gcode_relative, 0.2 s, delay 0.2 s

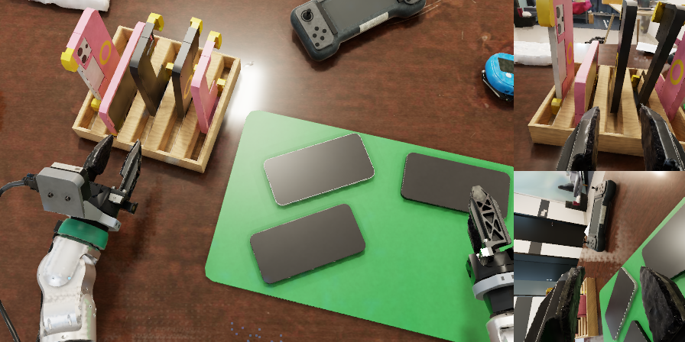R 328 -198 109, 93 30 -20, -12 -26 -96, 45. L 320 248 80, 100 -9 -2, -9 -100 3, 35. Camera 120 25 705, 31 7 -95, 22 -98 0

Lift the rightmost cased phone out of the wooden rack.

T1 G91 G1 X0.0 Y0.0 Z0.0 A0.0 B0.0 C0.0 S45.5
T2 G91 G1 X0.9 Y10.6 Z-1.6 A0.9 B4.5 C-0.7 S36.2
